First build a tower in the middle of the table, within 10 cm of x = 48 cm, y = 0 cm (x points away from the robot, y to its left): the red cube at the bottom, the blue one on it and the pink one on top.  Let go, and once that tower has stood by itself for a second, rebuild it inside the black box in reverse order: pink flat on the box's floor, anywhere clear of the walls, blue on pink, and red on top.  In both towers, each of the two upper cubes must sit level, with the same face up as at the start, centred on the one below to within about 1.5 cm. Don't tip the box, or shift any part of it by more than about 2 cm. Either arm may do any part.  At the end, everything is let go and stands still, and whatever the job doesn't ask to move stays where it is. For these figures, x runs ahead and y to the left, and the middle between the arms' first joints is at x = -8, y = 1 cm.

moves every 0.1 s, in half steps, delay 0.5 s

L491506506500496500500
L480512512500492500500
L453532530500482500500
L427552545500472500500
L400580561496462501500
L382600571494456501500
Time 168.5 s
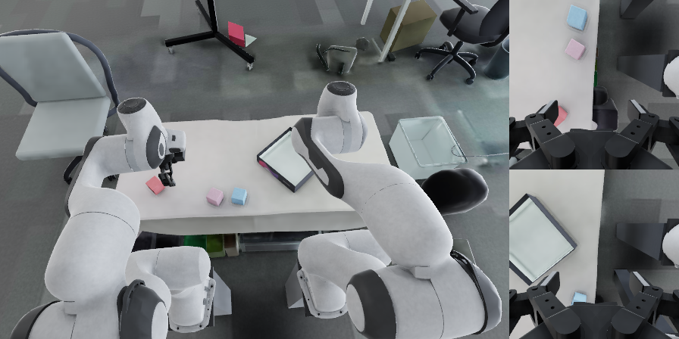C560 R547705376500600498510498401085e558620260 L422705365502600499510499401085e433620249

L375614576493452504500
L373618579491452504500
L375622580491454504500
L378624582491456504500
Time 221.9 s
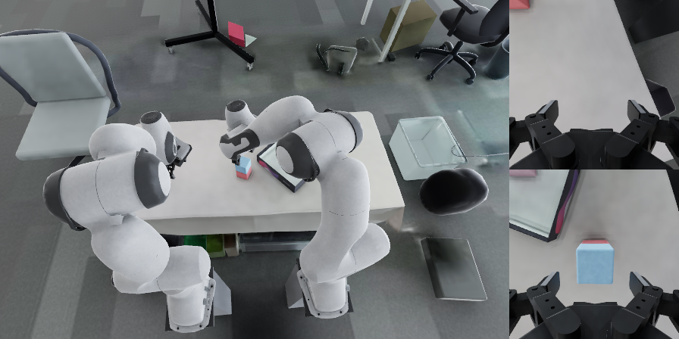C560 R476765421501600500460500408085e532633345 L410752397501600499460500408085e426615308

R505494497
R505494497
R505494497
R505508497
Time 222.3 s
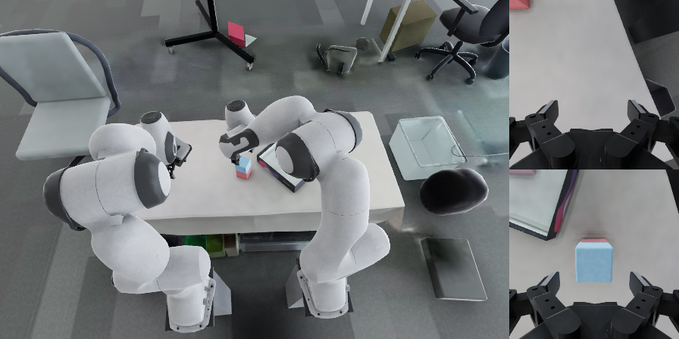C560 R476765421500600499460499408085e532633345 L410752397501600499460500408085e426615308

R505522497502502500500
R505554497
R506584499
R503602504
R500608508
R496592511
R495572513
R491544518
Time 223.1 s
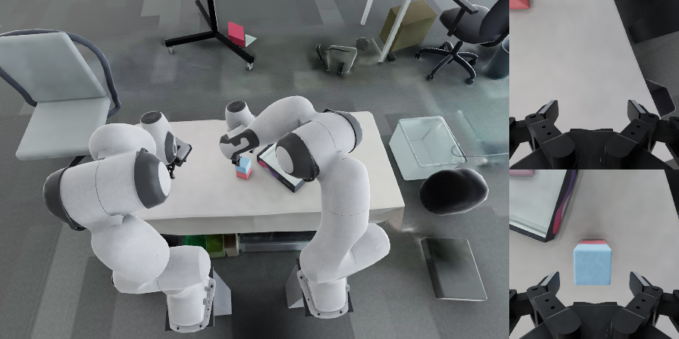C560 R477769420500600498460499408085e531634347 L410752397501600499460500408085e426615308

R490526520506500499500
R492518520506500499500
R492516520506500499500
R493518518506500499460
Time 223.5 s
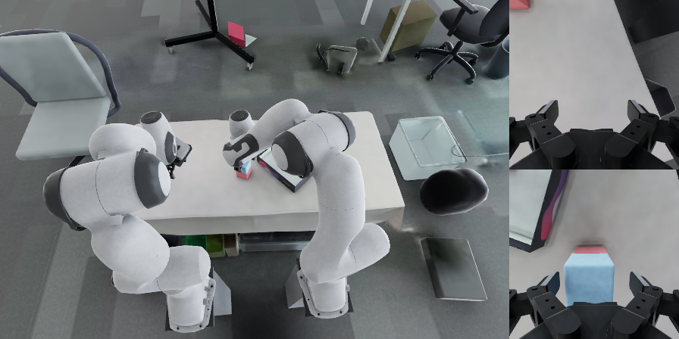C560 R478780418500600497460497409085e530638350 L410752397501600499460500408085e426615308

R495520515506500499460
R495520513505500497460
R496518511504502497460
R497512507502502498460
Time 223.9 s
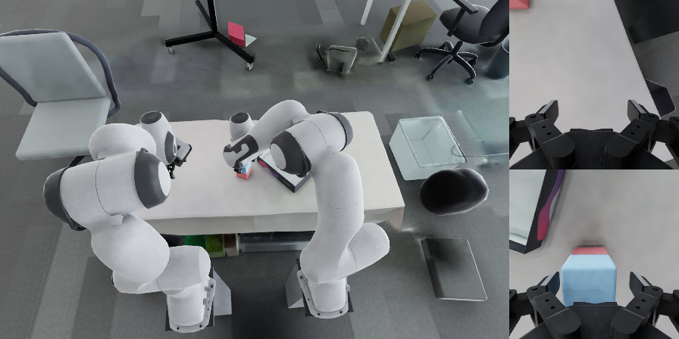C560 R477780419499600497460497409084e529640351 L410752397501600499460500408085e426615308

R497508505502502500460
R499504504502500500460
R501502504502500502460
R500502502
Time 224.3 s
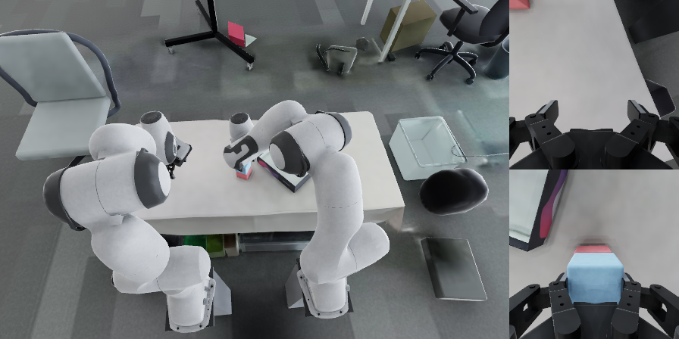C560 R477782420500600499460499408047e528640352 L410752397501600499460500408085e426615308

hold
hold
hold
R502490498
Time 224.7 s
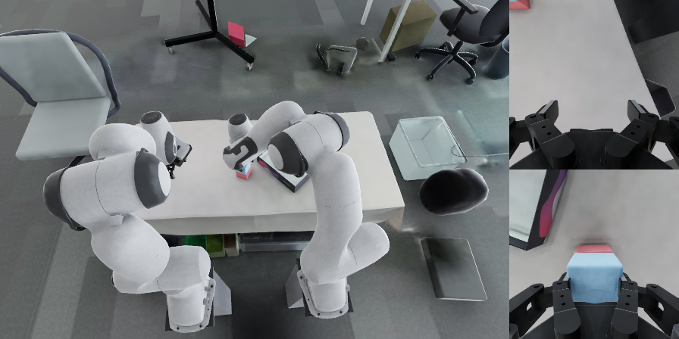C560 R476782421501600500460500409047e528641352 L410752397501600499460500408085e426615308

R502476498
R517446503
R532414506
R583402516
R629398521
R669414519494498499490
R686432512492498500490
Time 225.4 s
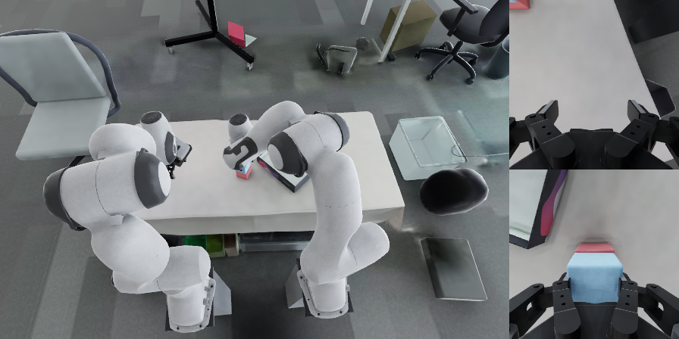C560 R476782421500600501460501409046e529640352 L410752397501600499460500408085e426615308

R685452506492498502490
R676464501492498502490
R659474499493498504490
R645480499493496504490
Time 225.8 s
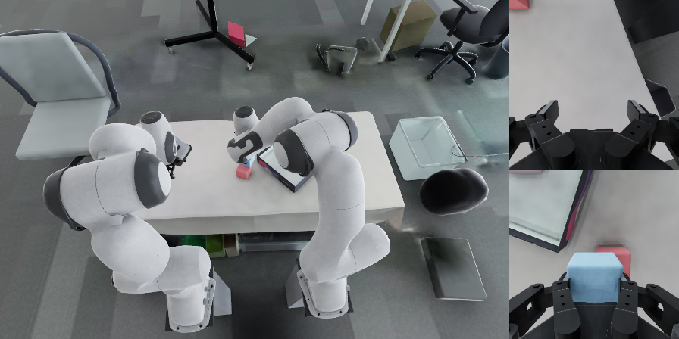C560 R489773429500600504459503409046e534637350 L410752397501600499460500408085e426615308

R616486497495496505490
R593492496495498505490
R555496489495498507490
R528502486495498507490
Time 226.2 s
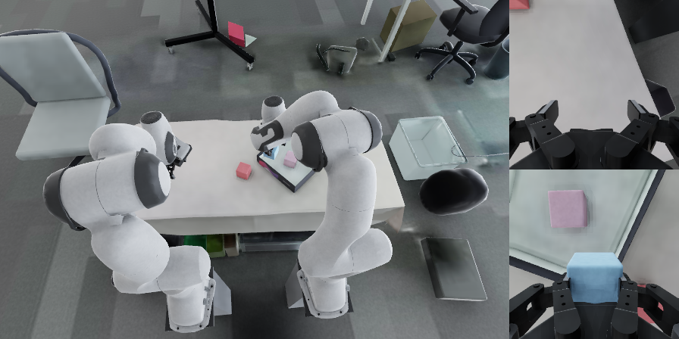C560 R521772436503600502459503409046e545634350 L410752397501600499460500408085e426615308

R505500483495498507490
R494498483495498507490
R491492484497498507490
R491488485497498507490
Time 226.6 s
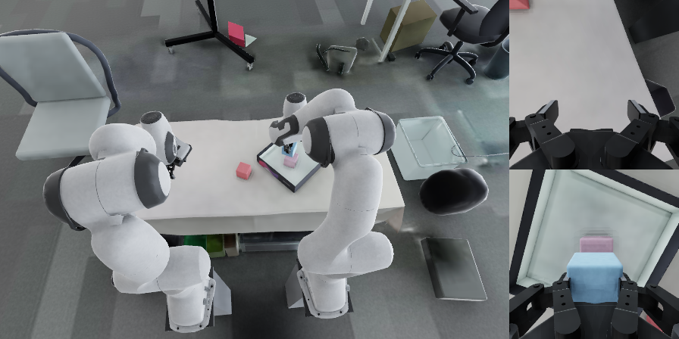C560 R536772439503600501459503409046e550634351 L410752397501600499460500408085e426615308

R491486485497498507490
R493484485497498507490
R493484485497498507490
R495484487
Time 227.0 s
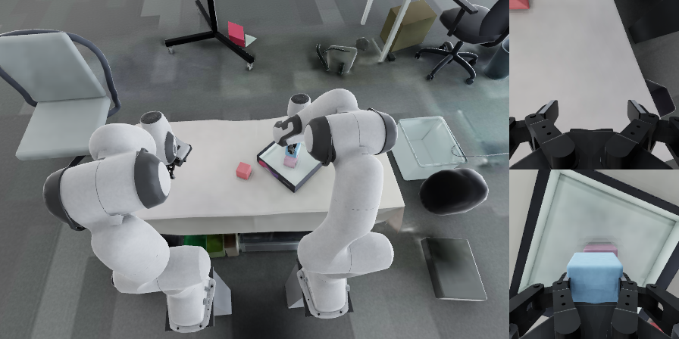C560 R538774438503600501459502409046e551634352 L410752397501600499460500408085e426615308

R497484486
R500486488
R502488489
R502492491
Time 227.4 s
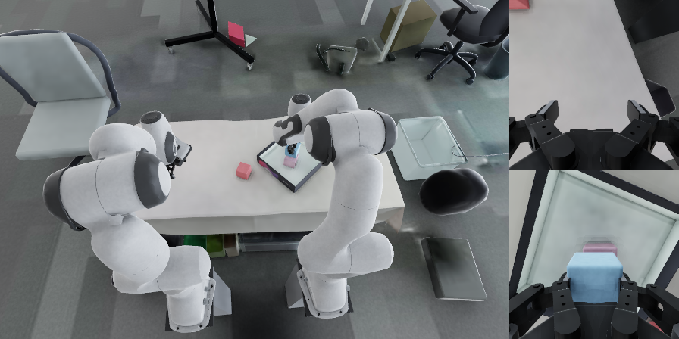C560 R537774438501600501460501409046e551634352 L410752397501600499460500408085e426615308

R503496495
hold
hold
R498504502
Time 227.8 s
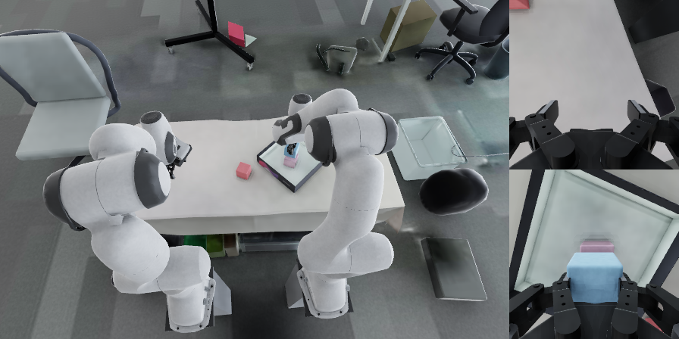C560 R537773437500600500460500408046e552633351 L410752397501600499460500408085e426615308

R498504502
R498504502
R498504502
R499504504
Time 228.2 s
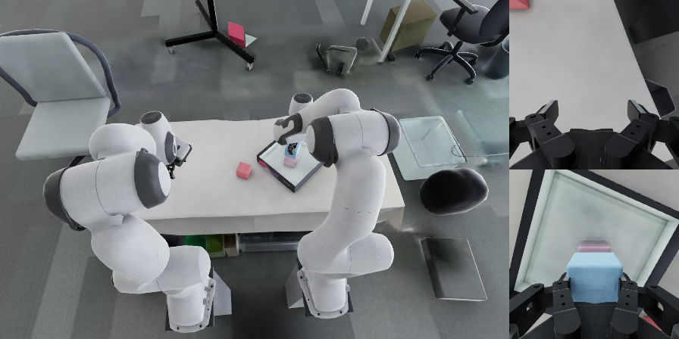C560 R537772436500600500460500408046e552633350 L410752397501600499460500408085e426615308

R499504504
R499504504
R499504504
R502514502
R504526499
R504540501
R504552501
R503550505
R504542509
R505528513
R505516515
R507508517
R508506519
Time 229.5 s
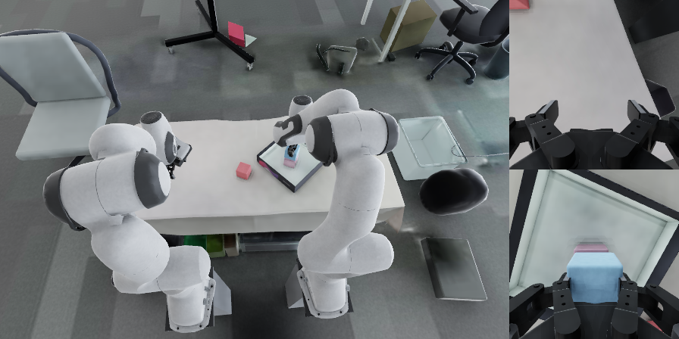C560 R537777435499600498460498408046e552634352 L410752397501600499460500408085e426615308

R507506517
R507506517
R507508515
R504508511
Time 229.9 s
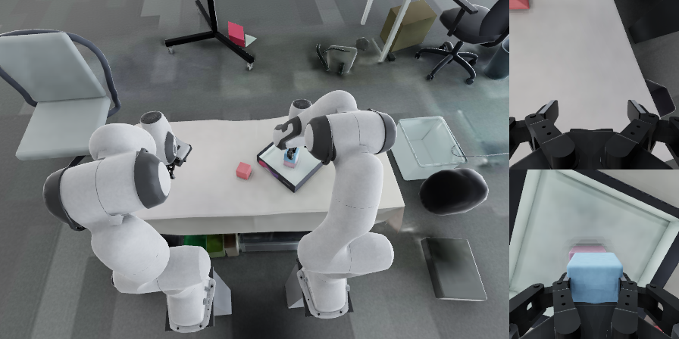C560 R537779434499600498460498408046e552636353 L410752397501600499460500408085e426615308

R501508506502498498539
R499506504500498498539
R498502500500498498539
R498500500500498498531
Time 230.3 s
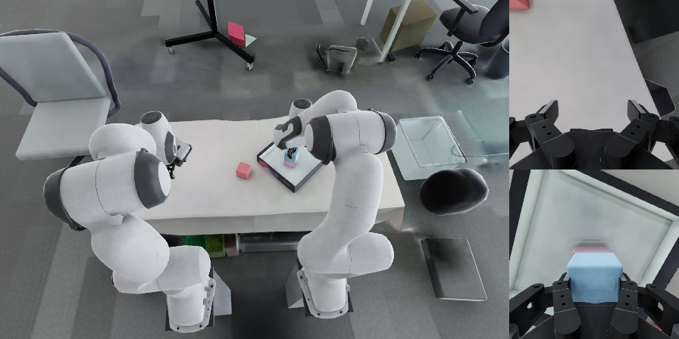C560 R538779436499600499459499409046e552636354 L410752397501600499460500408085e426615308

R498498498500498498518
R500498498500498498506
hold
R504498497
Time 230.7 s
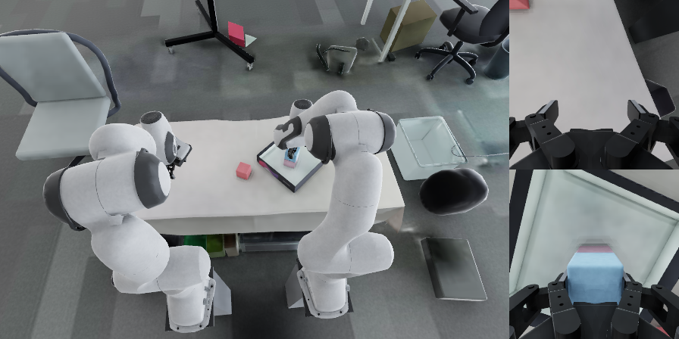C560 R538780437499600500459499409066e552637354 L410752397501600499460500408085e426615308

R504498497
R502498498
hold
hold
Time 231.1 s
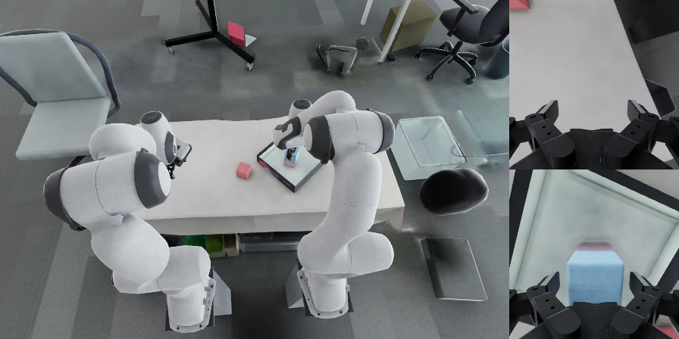C560 R537780437500600500460500408085e552637354 L410752397501600499460500408085e426615308

hold
R500482498
R500466498
R497422496
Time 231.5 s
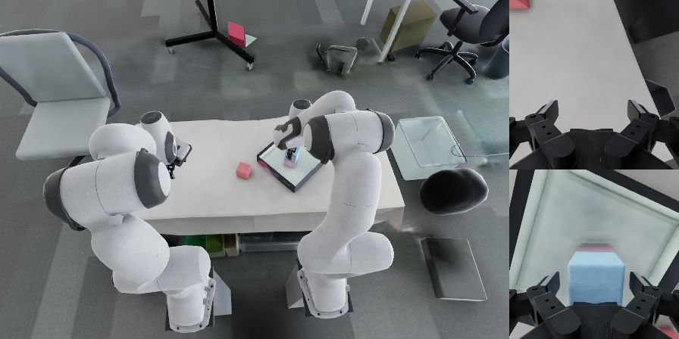C560 R538780437500600500461500408085e552637354 L410752397501600499460500408085e426615308

R495378495
R443372479
R388380461
R337428441
R312476428
R311518422498502502500
R322542426
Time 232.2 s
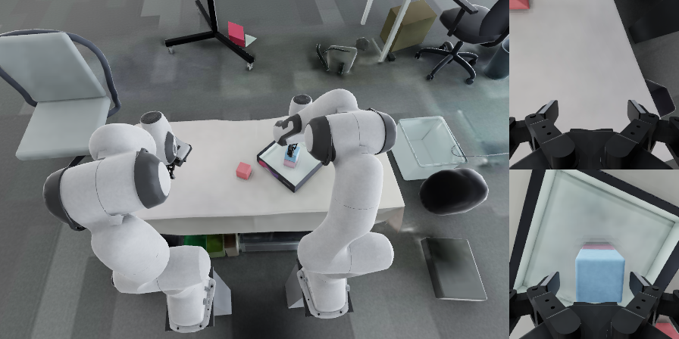C560 R536768438501600500461500408085e550633349 L410752397501600499460500408085e426615308

R337558441498500502500
R346570454
R370576471
R389578484
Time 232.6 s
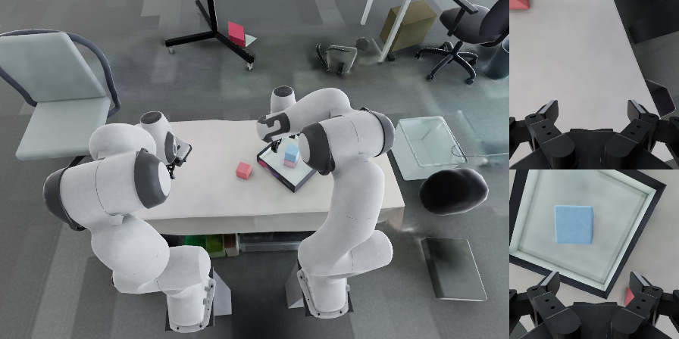C560 R511762432501600500462500408085e544629344 L410752397501600499460500408085e426615308

R424566497
R452556506
R478534513
R491518514
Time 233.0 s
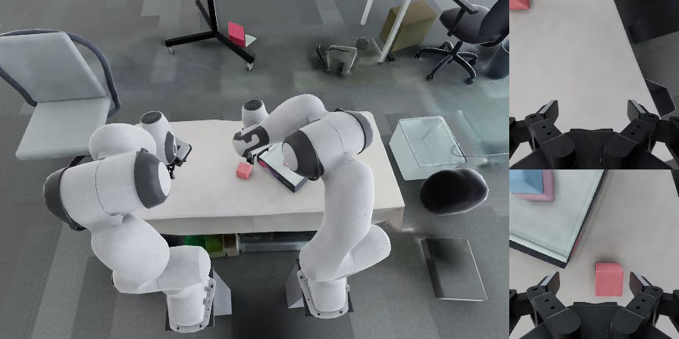C560 R485770421501600499464499407085e533633346 L410752397501600499460500408085e426615308

R496506513
R496500511
R496500509
R495502507
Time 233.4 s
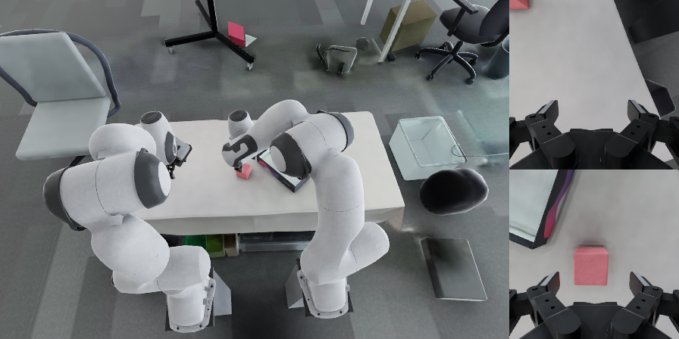C560 R477778419501600498464499407085e529637349 L410752397501600499460500408085e426615308

R497502505
R496504503
R498504502
R500504500
